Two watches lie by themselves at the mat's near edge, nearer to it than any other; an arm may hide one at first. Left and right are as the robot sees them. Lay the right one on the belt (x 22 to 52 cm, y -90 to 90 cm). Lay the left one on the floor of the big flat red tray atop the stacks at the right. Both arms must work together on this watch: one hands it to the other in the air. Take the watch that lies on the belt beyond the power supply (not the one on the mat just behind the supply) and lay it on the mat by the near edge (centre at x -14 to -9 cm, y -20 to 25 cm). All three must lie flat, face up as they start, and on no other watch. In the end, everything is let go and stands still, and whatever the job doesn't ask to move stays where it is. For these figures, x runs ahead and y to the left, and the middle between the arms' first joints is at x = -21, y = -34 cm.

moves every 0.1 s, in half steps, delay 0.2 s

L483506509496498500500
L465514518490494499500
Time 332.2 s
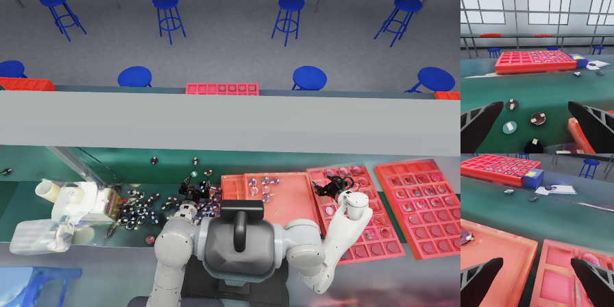C559 R612782379474560576594498535083e584770273 L463783383520528594598499480083e442756245

L436524534482490501494
L415532544476486500494
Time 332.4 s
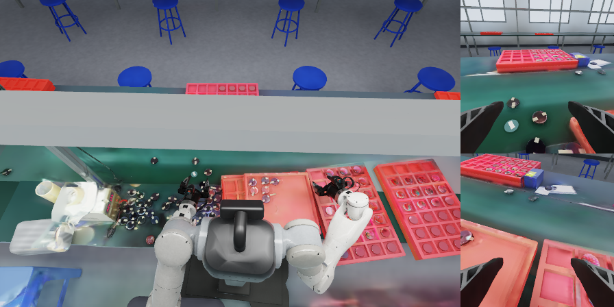C559 R612782379474560576594498535083e584770273 L461785384519531593598498481083e441757246

L402532553476484502492
L398536555474484502495
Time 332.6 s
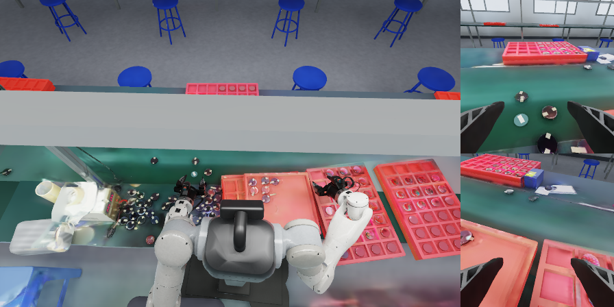C559 R612782379474560576594498535083e584770273 L453788388515538591599497485079e440760251

L394536555474484502494
L392536555474482500500
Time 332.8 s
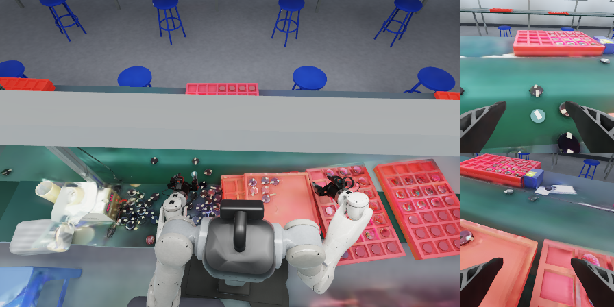C559 R612782379474560576594498535083e584770273 L443792393510547587600496491074e438765258

L392538555472482500494
L394538555472484500500
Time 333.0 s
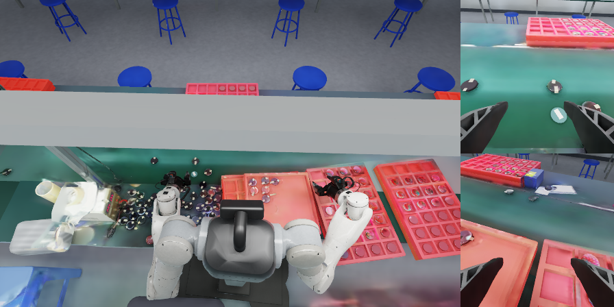C559 R612782379474560576594498535083e584770273 L432796399504556583600496497071e435768268

L394538557474484500500
L394540555474484500500e445482599
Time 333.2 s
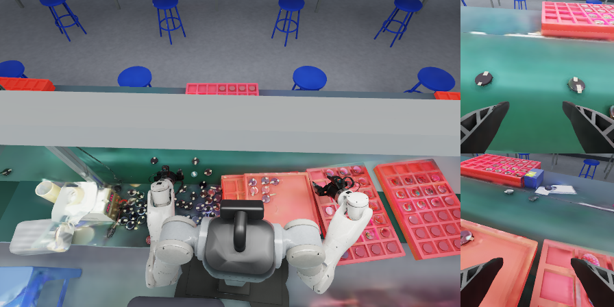C559 R612782379474560576594498535083e584770273 L421800404499565576600497504067e432770278

L400540549476486500500e428462587
L401538545478486502500
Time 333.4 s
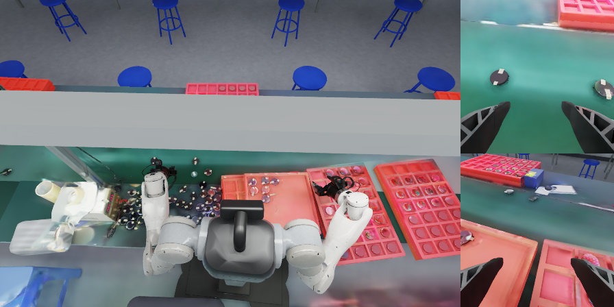C559 R612782379474560576594498535083e584770273 L411804410495571570600497510066e427769289

L428532533484490501500
L452522521488494499500
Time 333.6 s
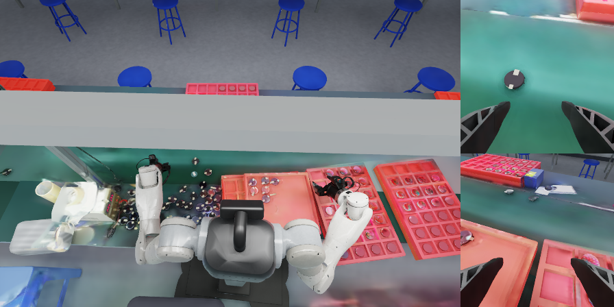C559 R612782379474560576594498535083e584770273 L400807415492577563599499515066e420766298

L481512509494496500500
L492502503
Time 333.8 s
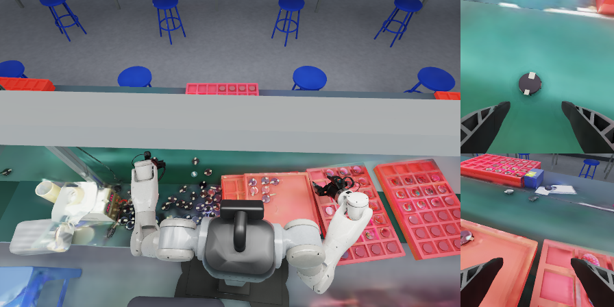C559 R612782379474560576594498535083e584770273 L394810418489580559598500518066e416762304

Le492494499
Le492494499
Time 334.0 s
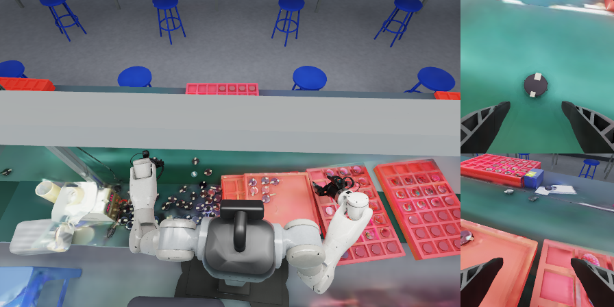C559 R612782379474560576594498535083e584770273 L392811419488581558598501519066e415761306

hold
hold
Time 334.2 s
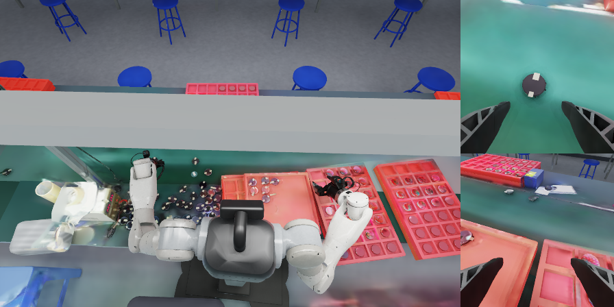C559 R612782379474560576594498535083e584770273 L392811419489581558598500519066e415761306

hold
hold
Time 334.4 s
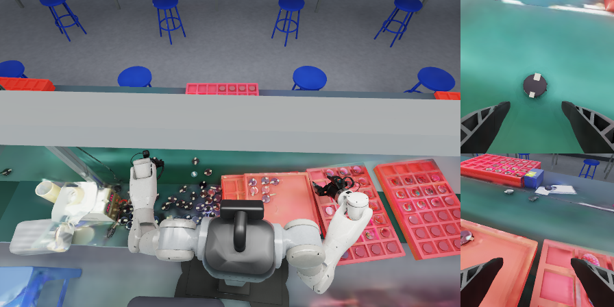C559 R612782379474560576594498535083e584770273 L392811419488581558598501519066e414761306

hold
hold
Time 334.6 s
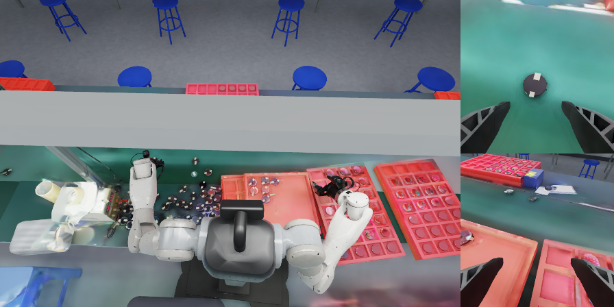C559 R612782379474560576594498535083e584770273 L392811419489581558598500519066e414761306

hold
L495512514
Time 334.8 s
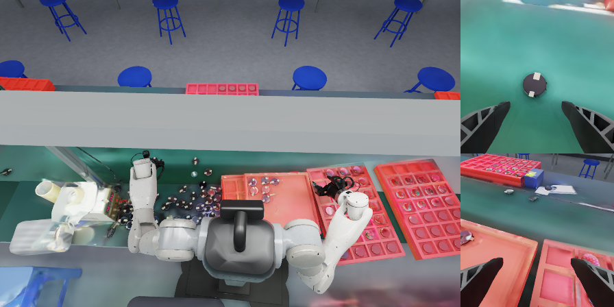C559 R612782379474560576594498535083e584770273 L392811419489581558598500519066e414761306

L492526530
L487536545
L483544551e494474560
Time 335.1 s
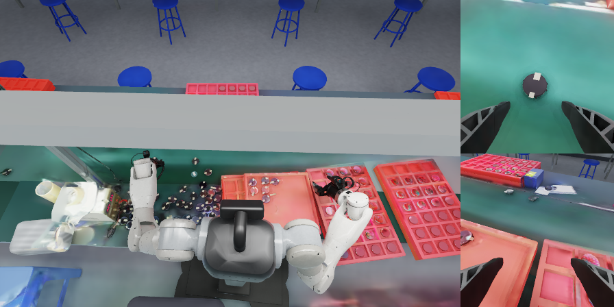C559 R612782379474560576594498535083e584770273 L392813421489581558598500519066e414760307

L485540539e495476550
L486532525
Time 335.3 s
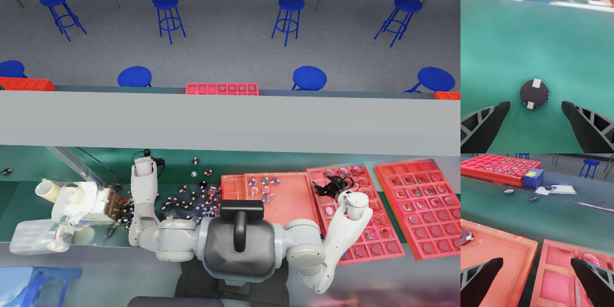C559 R612782379474560576594498535083e584770273 L391816424489581558598500519066e415759311

L495516514500500498460
L500504506500500498460
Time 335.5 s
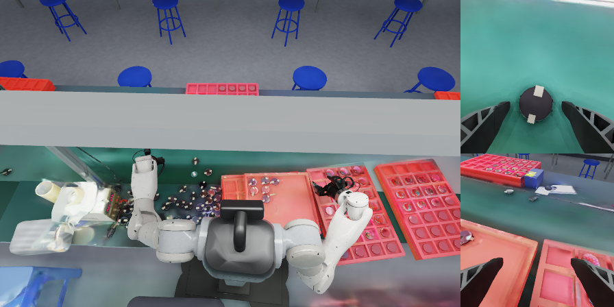C559 R612782379474560576594498535083e584770273 L389821429488581558598501519066e414756317

L502498504500500500472
L502496504500500500485
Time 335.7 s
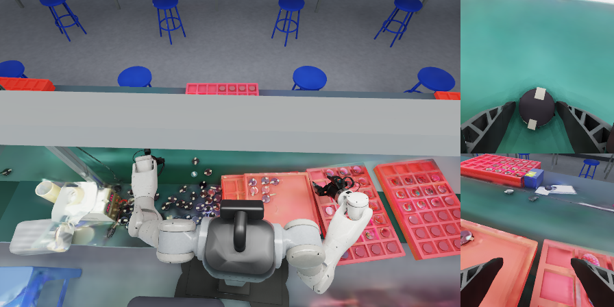C559 R612782379474560576594498535083e584770273 L388823430489581557598500519046e414756318

L502498504500502500485
L502498504502502500485
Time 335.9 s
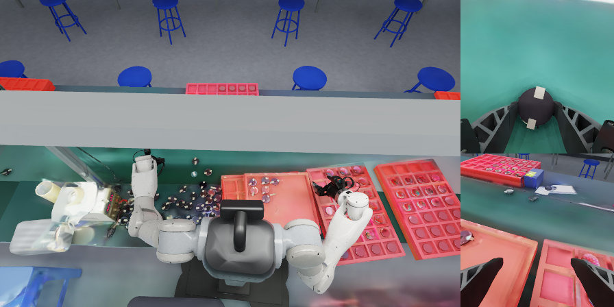C559 R612782379474560576594498535083e584770273 L388823430489581557598500519040e414756319

L498496502
hold
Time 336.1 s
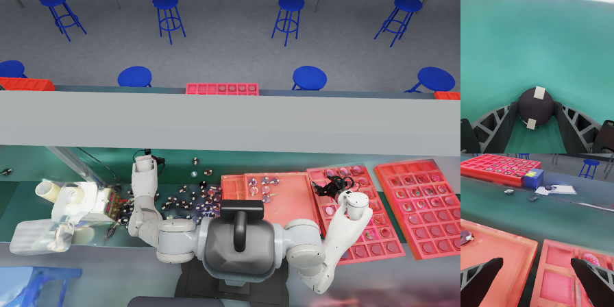C559 R612782379474560576594498535083e584770273 L389823430489581557598500518040e414756319

hold
hold
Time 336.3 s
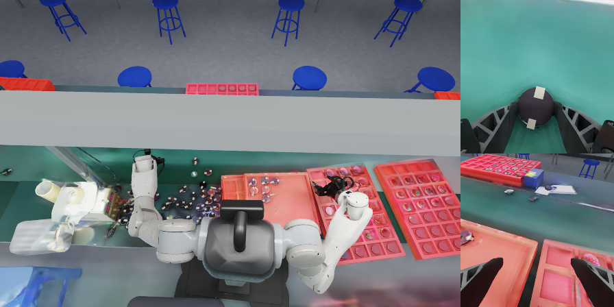C559 R612782379474560576594498535083e584770273 L389823430489581558598500519040e414756319

L502478496
L505456490
L510432465
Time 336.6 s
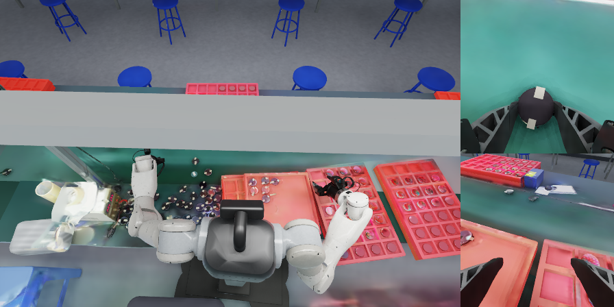C559 R612782379474560576594498535083e584770273 L389822430489581558598500518040e414756318

L518422439500504500490
L528448412502510500490e459488397
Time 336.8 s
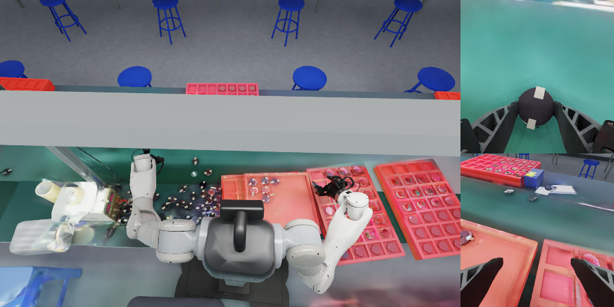C559 R612782379474560576594498535083e584770273 L389817428489581557598500519040e412756315

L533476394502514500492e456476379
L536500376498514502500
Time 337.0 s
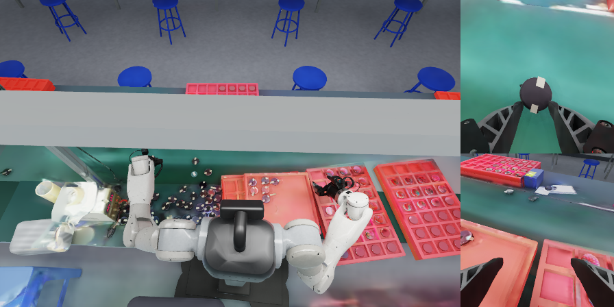C559 R612782379474560576594498535083e584770273 L390811422490582557598500518032e411757309

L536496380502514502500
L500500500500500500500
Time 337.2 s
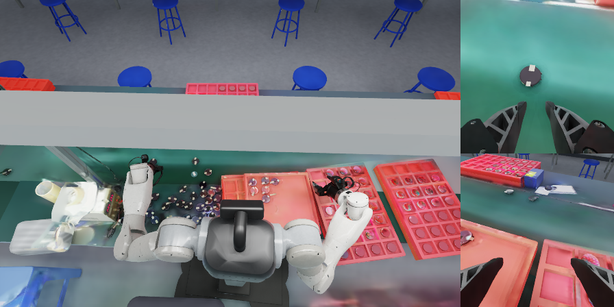C559 R612782379474560576594498535083e584770273 L394808408493581558599500513025e406754294

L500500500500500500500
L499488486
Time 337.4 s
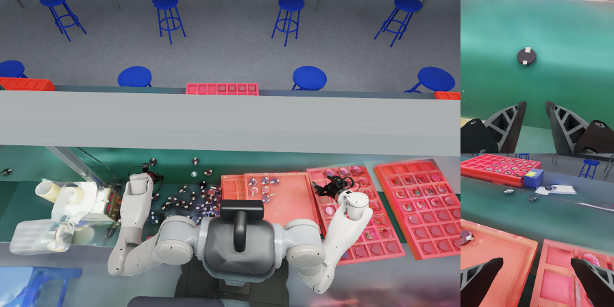C559 R612782379474560576594498535083e584770273 L396808399494581559600500509025e405752284

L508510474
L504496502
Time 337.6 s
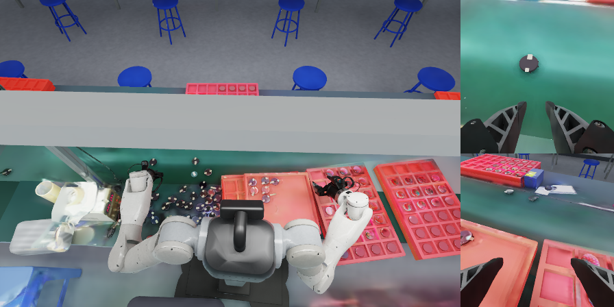C559 R612782379474560576594498535083e584770273 L395807401494581559600500510025e404752286

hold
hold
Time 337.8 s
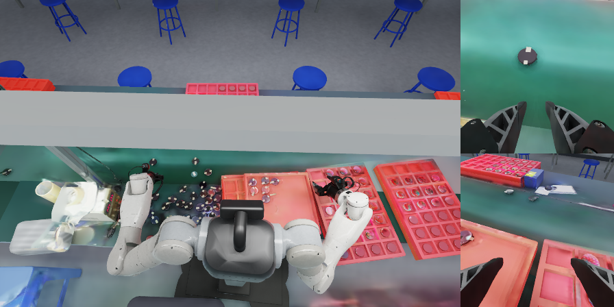C559 R612782379474560576594498535083e584770273 L396808399494581558600500509025e404751284

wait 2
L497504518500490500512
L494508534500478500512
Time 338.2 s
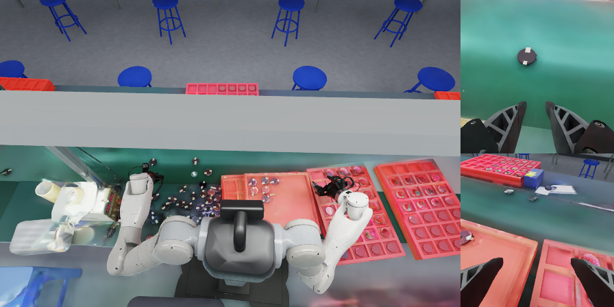C559 R612782379474560576594498535083e584770273 L396808399494581559600500509025e404752284

L490514559500464498525
L487518577500454498519e552546596
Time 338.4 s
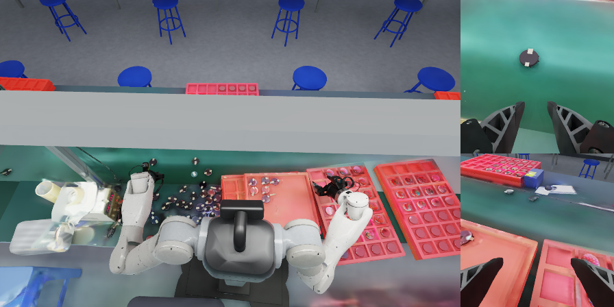C559 R612782379474560576594498535083e584770273 L395808401491581558599501515032e407755287

L490516584502452498518e549528606
L483516579500452500509
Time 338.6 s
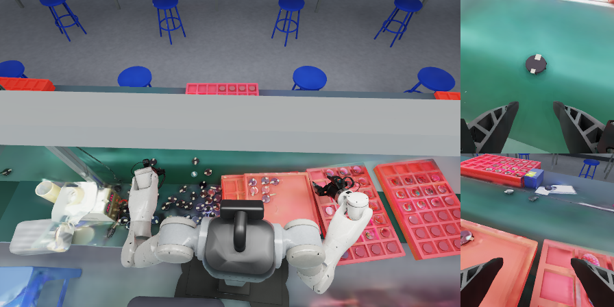C559 R612782379474560576594498535083e584770273 L394810408482581556596500529049e413760295

L492516560500466498505
L493510542500478498500
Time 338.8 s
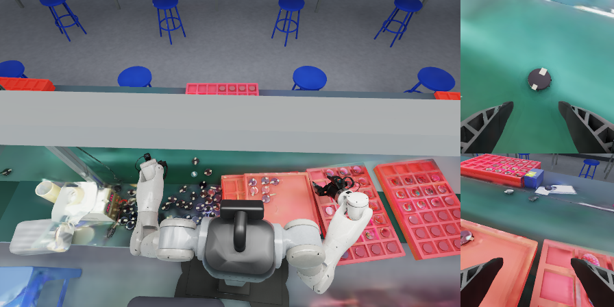C559 R612782379474560576594498535083e584770273 L392811416472581553589500546060e418763305

L493508518500488500500e500492526
L498504506e489492507
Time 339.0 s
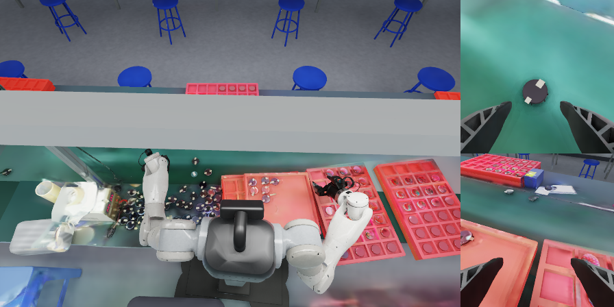C559 R612782379474560576594498535083e584770273 L392813422468581550583499555062e423764313

L494502498
L498504498
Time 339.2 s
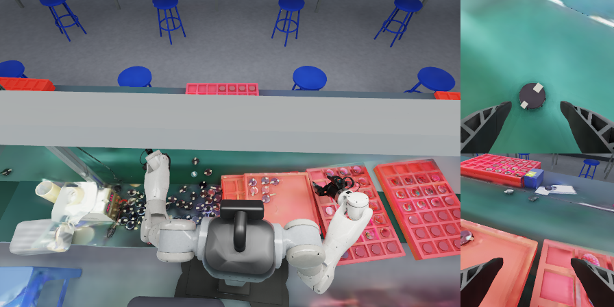C559 R612782379474560576594498535083e584770273 L392813424466580549581499558062e423764316

L498502498
L498502498
